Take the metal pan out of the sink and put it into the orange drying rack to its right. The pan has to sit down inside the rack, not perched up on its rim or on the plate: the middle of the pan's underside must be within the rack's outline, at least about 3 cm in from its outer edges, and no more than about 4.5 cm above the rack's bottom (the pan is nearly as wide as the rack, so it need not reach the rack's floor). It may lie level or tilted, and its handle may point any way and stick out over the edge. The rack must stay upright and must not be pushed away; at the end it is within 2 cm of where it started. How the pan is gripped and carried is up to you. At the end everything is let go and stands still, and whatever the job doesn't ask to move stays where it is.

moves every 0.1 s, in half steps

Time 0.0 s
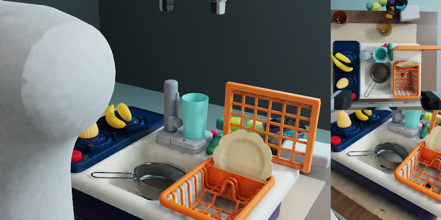C522 R510521407501600496582497443079e439450312

R490526493497508505460
R480550487495516511460
R462592477492528519468
R450624471489538527490
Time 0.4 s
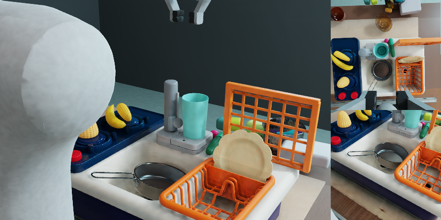C522 R507527405496600494578499438026e440450313

R445644468487544530509
R443652469487548530500
R445654470484550530500
R444652472484550530500
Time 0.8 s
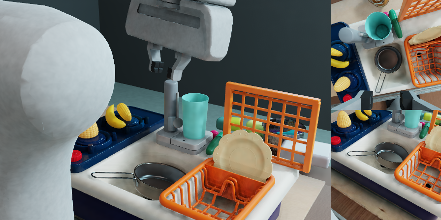C522 R498548400480598491563505422030e443447317

R444652472484550530500
R443650474484550530500
R448638477485542526500
R453626480487534523500
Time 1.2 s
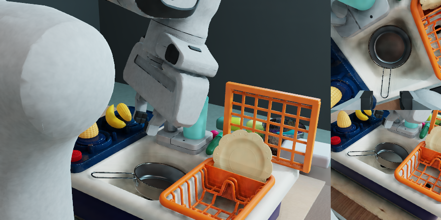C522 R490568395465593491543508410030e451444328

R462600489490522515500
R467578495493514510500
R476550500497506505500
R484528502
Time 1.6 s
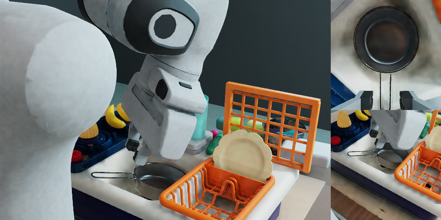C522 R487578394461592491537506407030e458442337

R489516502
R492510502
R492508502
R492508502
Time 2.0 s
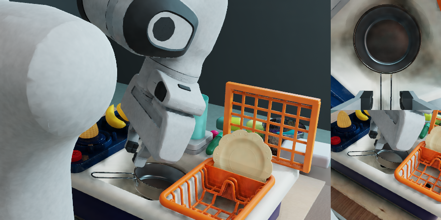C522 R487579394461591491536506407030e459442338

R493508500
R494508498
R497506498
R500504500
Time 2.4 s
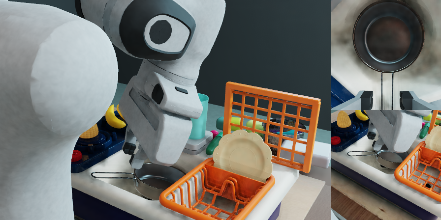C522 R486580394460591491536507407030e459442338

hold
hold
hold
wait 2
R496510499
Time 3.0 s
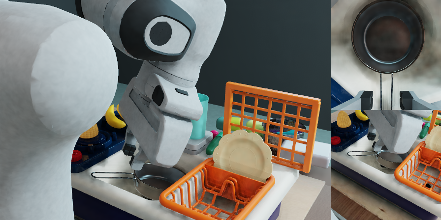C522 R486580394460591491536507407030e460442339

R488522497
R482534495
R478544490
R479542491
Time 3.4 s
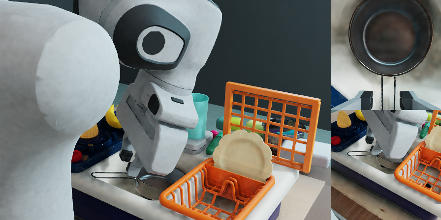C522 R484584394460591493535508407030e462442342

R484536492
R487526494
R491516496
R494508498
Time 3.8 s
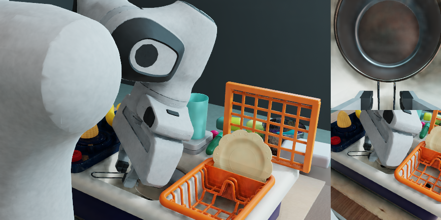C522 R482588393460591491536507407030e465442347

R496502499
hold
hold
hold
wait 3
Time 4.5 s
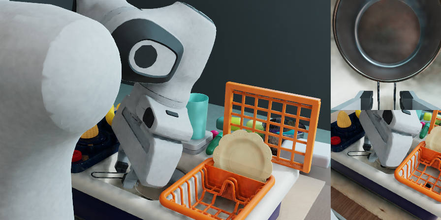C522 R482588393460591491536507407030e465442348

hold
hold
hold
hold
hold
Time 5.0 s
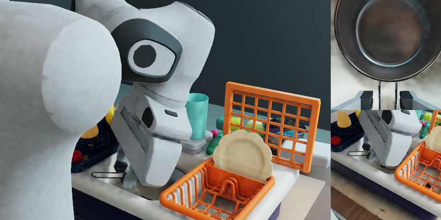C522 R482588393460591491536507407030e465442348

R499500497500500500470
R499500497500500500470
R501500498500500500481
R501500498500500500481
R501500498500500500481
R498472496497500505490
R494442494495500511490
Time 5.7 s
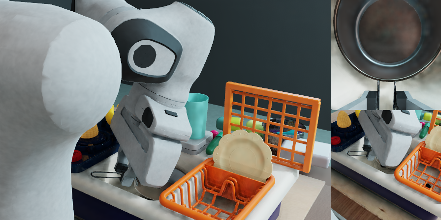C522 R481588393459591491537507407019e464442346

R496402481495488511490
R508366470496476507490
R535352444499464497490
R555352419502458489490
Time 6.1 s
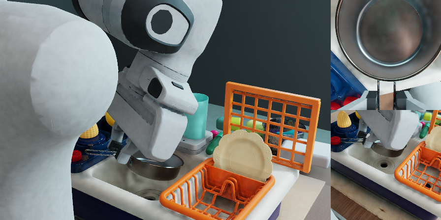C522 R481573389455587482549507413010e455443333

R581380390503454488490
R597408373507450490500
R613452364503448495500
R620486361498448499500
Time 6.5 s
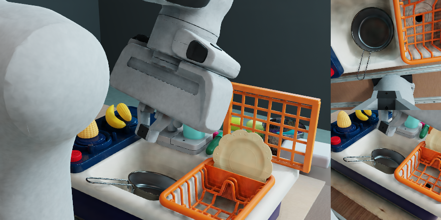C522 R495561374465590474570507429000e442447318

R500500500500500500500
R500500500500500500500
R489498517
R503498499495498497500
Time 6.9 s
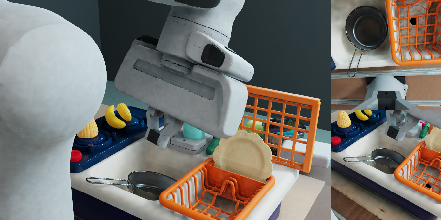C522 R497561372465590475573510432000e441448317

R506498494
R506498494
R506498494
R497504512492510502531
R490508529488516507531
R470522552482528517525
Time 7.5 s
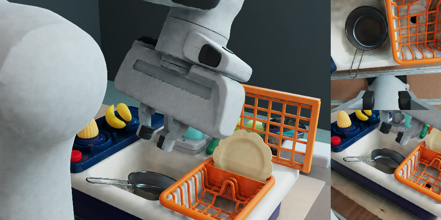C522 R495562374463590475570509429030e443447319

R455536571478536526500
R445554567474540531500
R441570556471540533500
R446574534472536532500
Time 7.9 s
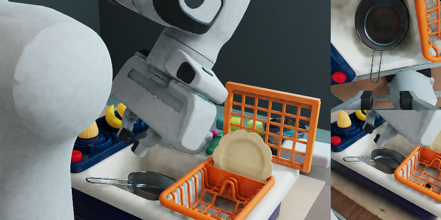C522 R487567381449583477555511418030e452443327

R450570517474534528500
R464554510481522518500
R474540507488514511500
R487522508494506506500
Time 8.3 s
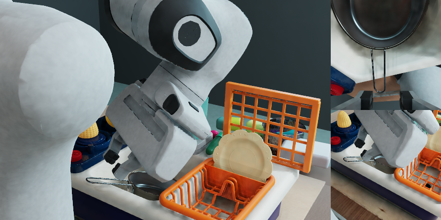C522 R479577381436574477543508410030e463442341

R495510511
R498502511
R499500512
R499500512
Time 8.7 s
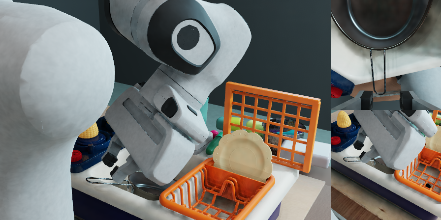C522 R479577381436573476543508410030e464442342

R499500512
R501500510
R502502508
R501502506
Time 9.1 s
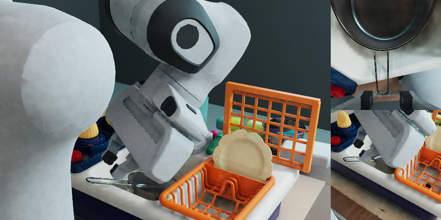C522 R479577382436573477542508410030e464442342

R501502503
hold
hold
hold
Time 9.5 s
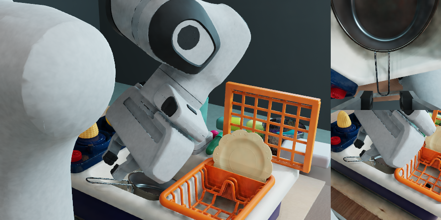C522 R479578383436573476542508410030e465442343

hold
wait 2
R488506499503500499500
R475512498504500501500
R466522494506500502500
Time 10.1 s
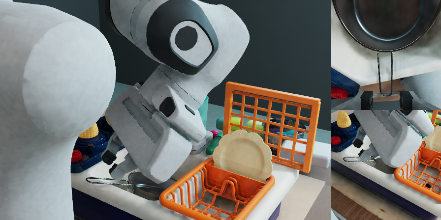C522 R478578384435573478541508409030e465442344

R460532488506498502500
R466532482506498502500
R472530481505496503500
R481522485505496503500
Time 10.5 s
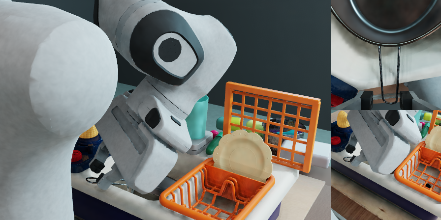C522 R473582383435573478540509409030e466442345

R488516489506496502500
R492512490506496502500
R494508491504496501500
R494506491504496501500
